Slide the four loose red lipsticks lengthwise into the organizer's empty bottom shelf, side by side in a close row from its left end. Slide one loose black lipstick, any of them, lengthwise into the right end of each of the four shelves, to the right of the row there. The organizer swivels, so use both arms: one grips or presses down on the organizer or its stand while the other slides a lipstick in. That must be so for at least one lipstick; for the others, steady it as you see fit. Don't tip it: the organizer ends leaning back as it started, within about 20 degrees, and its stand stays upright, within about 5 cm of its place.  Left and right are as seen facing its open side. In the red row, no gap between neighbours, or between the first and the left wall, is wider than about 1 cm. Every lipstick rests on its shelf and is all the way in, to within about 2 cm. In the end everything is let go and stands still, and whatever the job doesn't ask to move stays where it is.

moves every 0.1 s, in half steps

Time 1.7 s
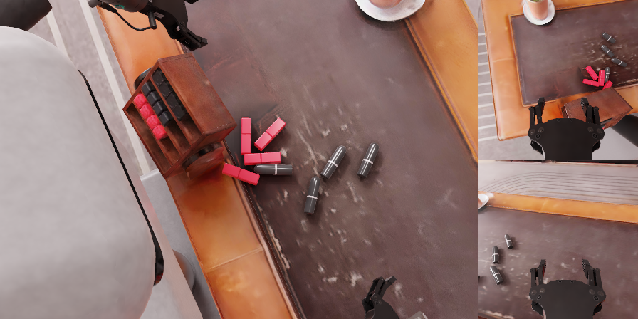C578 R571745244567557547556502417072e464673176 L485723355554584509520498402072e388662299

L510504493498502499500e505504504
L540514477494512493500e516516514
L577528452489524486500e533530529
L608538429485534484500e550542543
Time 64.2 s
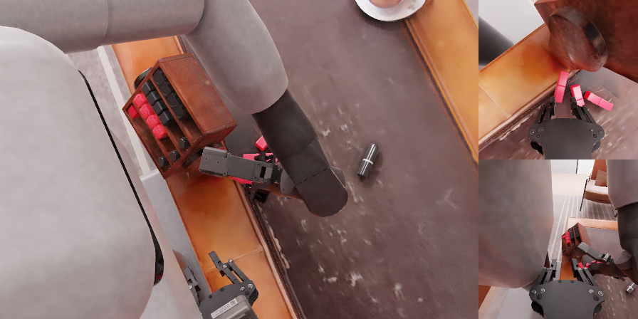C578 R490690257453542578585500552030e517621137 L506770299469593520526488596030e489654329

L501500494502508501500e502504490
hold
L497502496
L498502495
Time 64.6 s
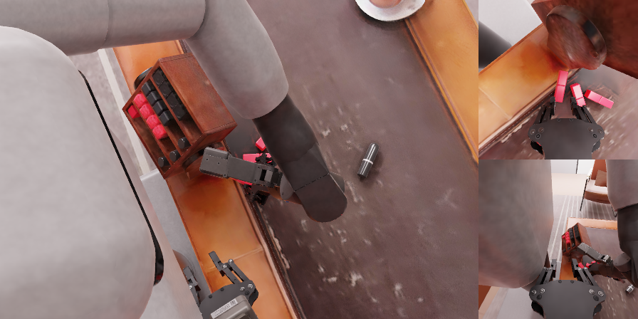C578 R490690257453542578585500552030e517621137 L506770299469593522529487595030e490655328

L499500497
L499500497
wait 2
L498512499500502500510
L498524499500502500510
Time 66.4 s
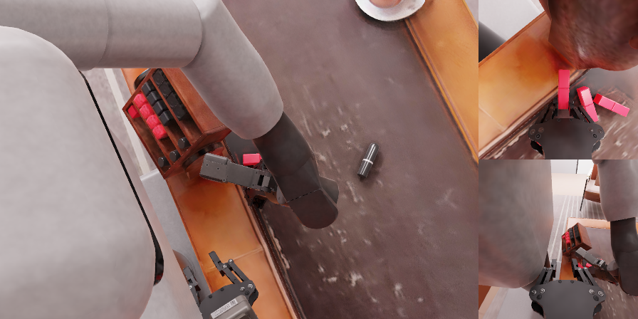C578 R490690257453542578585500552030e517621137 L506780298469593521529488595019e488660320

L508474506500490496490
L517448515500478491490
L538424527498472486490
L550414530499468484490
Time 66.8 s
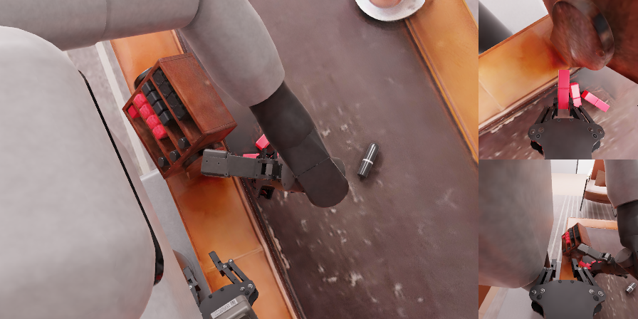C578 R490690257453542578585500552030e517621137 L508771301471594517516487598019e488655331

L557408538499466484490
L559408539498468486490
L558412540500470487490
L557416538500472487490e507428547
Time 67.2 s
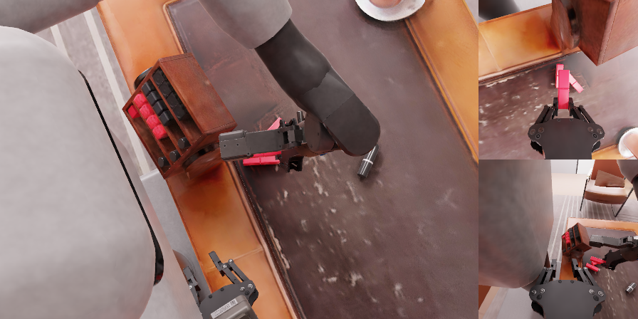C578 R490690257453542578585500552030e517621137 L520751309478597509488488599019e486644346

L536450521500484491490e511448525
L518482517
L499498502
hold
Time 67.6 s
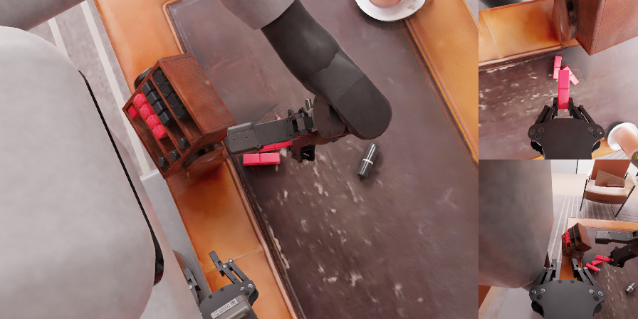C578 R490690257453542578585500552030e517621137 L523747311480598509484488598019e487638349

hold
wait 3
L498500499499498502490e499500502
L487502494495492502490e494498508
L475504488488484503490e485496517
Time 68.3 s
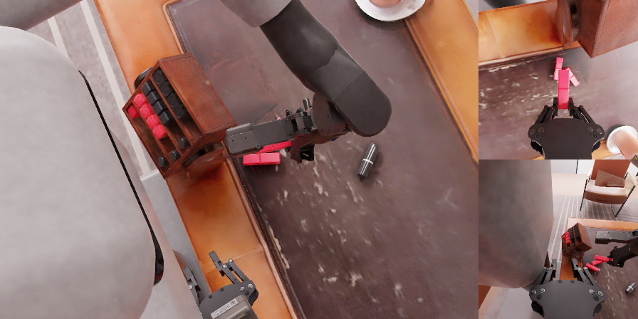C578 R490690257453542578585500552030e517621137 L522747310480598507481489598019e487638350

L461504480480474506490e477492527
L456502475474464508490e471490533
L456498471472458509490e463488538
L459492470470448508490e454486542
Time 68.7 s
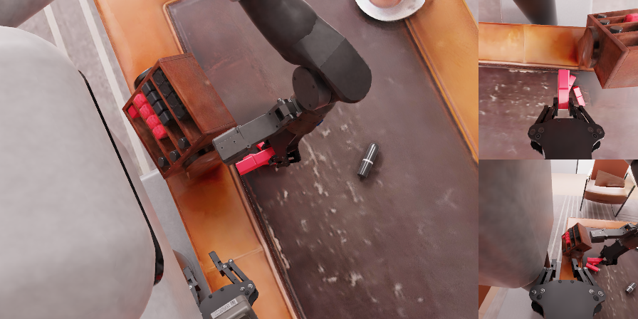C578 R490690257453542578585500552030e517621137 L513747303476595479452508587019e479635357

L466484469468440507490e445482547
L476476476467432504490e437478550
L492470485467424504490e429476549
L505468504471418504490e423474546
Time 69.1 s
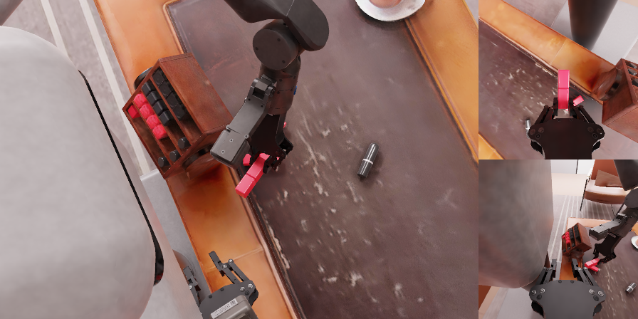C578 R490690257453542578585500552030e517621137 L511742298494585447414523546019e466631367

L519468525476410504490e417472541
L521472550480406504490e411470536
L518478579487402505490e406468531
L506484606492400507490e401468522
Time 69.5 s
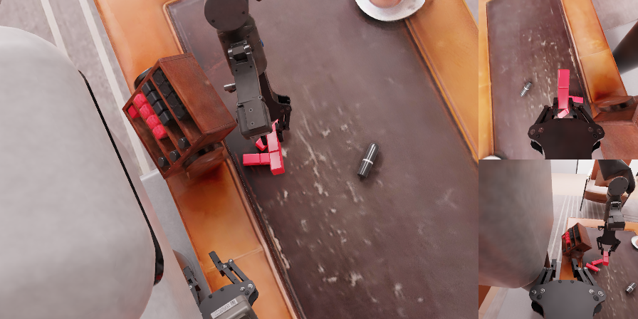C578 R490690257453542578585500552030e517621137 L516736308528578444404523484019e450626374

L487492627499400511490e398466514
L459502640504402515490e400468506
L428508641507404519490e399468499
L395512636509408524490e400468491
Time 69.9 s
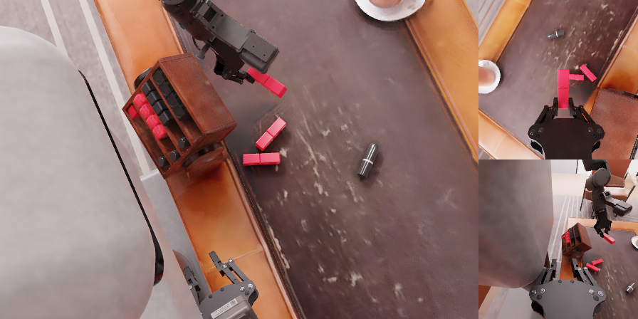C578 R490690257453542578585500552030e517621137 L506737341550585482445515418019e427618375

L367512619509414528490e402468483
L347510596510420531490e407472477
L334506568509428533490e414474471
L327500536505436536490e420474467
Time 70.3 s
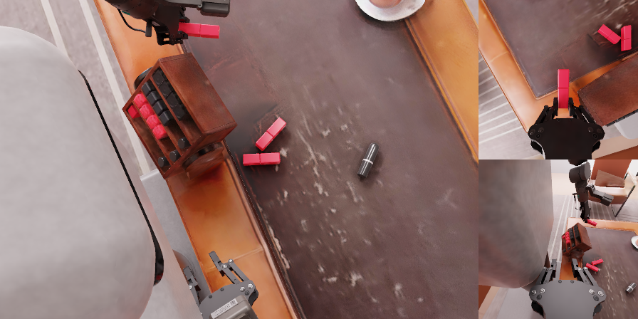C578 R490690257453542578585500552030e517621137 L473739360529595514496516401019e408613370

L331494512503444537490e428476464
L346490490499452535490e434482462
L368484476497458530490e442486464
L387482467496466527490e452486466
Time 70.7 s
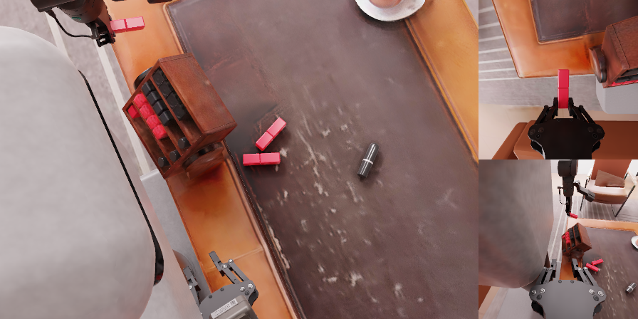C578 R490690257453542578585500552030e517621137 L442737358499598519526518405019e396608363

L405482462496474522490e461490471
L428484464496480518490e470492475
L447488471496486514490e480496482
L473492483498492508490e487498490
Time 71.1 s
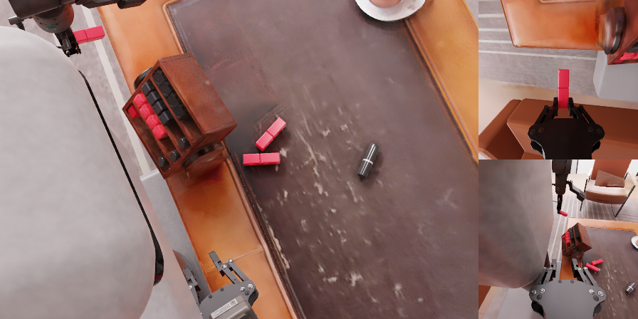C578 R490690257453542578585500552030e517621137 L428734353485598515535520408019e390607358

L490496493e495500496
hold
hold
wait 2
L504502497e506500505
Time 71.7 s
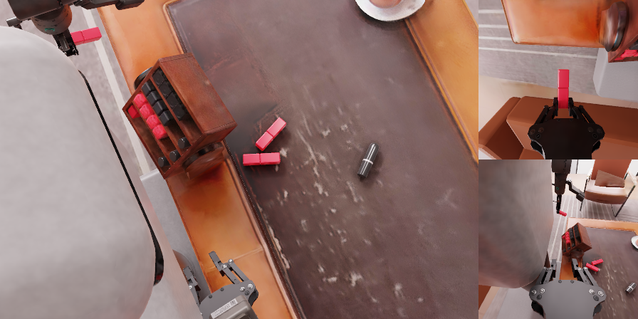C578 R490690257453542578585500552030e517621137 L427734352483597515536520409019e391607359

L511510490496498500490e528502524
L523520475490496502490e561508548
L531532457487494505490e588522561
L537542429482492505490e606542561
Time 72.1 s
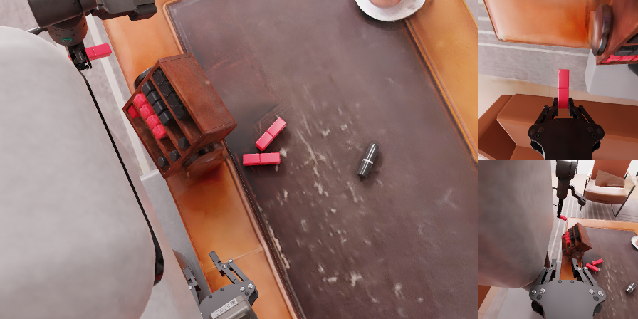C578 R490690257453542578585500552030e517621137 L432738344481598505541513410019e403611367

L538546403479488508490e611560550
L533544383478486510490e608574533
L529538377480486510490e592578516
L518528389482488509490e569570503
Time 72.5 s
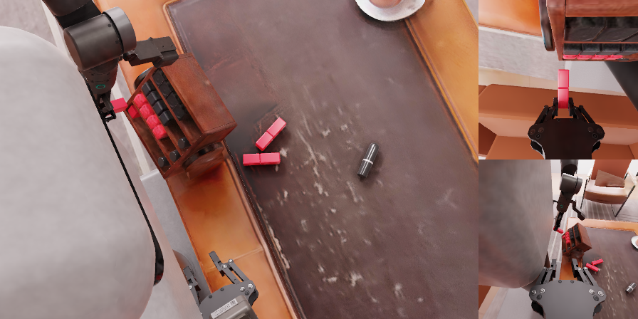C578 R490690257453542578585500552030e517621137 L438746320474596488551503414019e422623374

L510516425489492506490e541546497
L502508472e516520499
L502504496
hold
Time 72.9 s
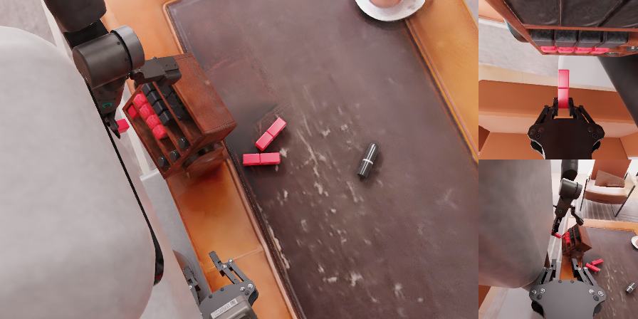C578 R490690257453542578585500552030e517621137 L439747314473595484553501415019e427628373

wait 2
L509508504
L518516508
L522518510
L522516510500502500490
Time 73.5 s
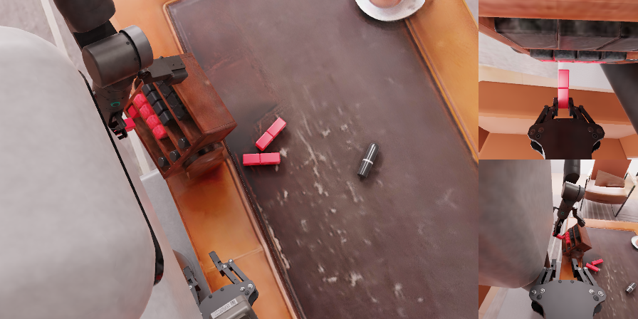C578 R490690257453542578585500552030e517621137 L441750315473595484553501415019e429630373

L521516512
L523518513
L525518514
L525518514
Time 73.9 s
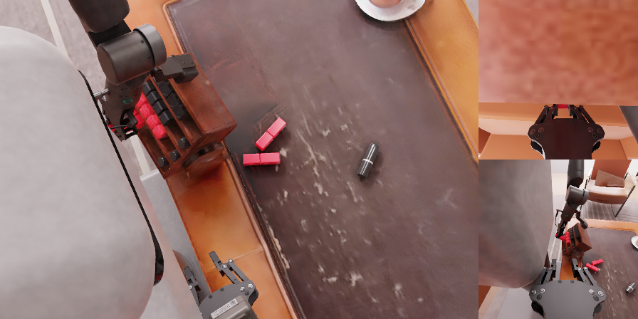C578 R490690257453542578585500552030e517621137 L446754318472595484553501415019e432632373

L515512509
L515512509
L519516511
L522518515e503514495
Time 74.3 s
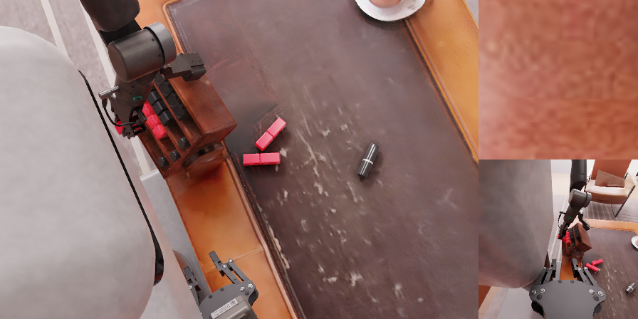C578 R490690257453542578585500552030e517621137 L449757320472595484552501415019e435633373

L516514512e497512496
L507512510
L506512511
L505508509500500500514
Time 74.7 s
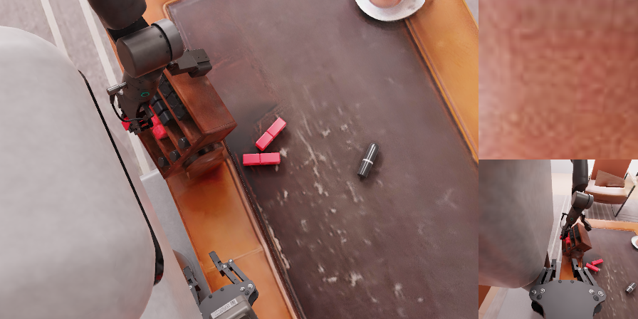C578 R490690257453542578585500552030e517621137 L451759322472595484553501415019e435635372

L503504504500500500505
hold
hold
hold
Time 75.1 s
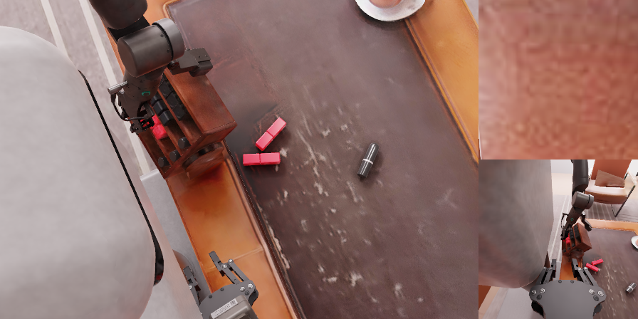C578 R490690257453542578585500552030e517621137 L451759322472595485553501415024e434635372

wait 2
L501480498495510496507
L501462498493520492507
L513442506492524489505
L525432512490528489500
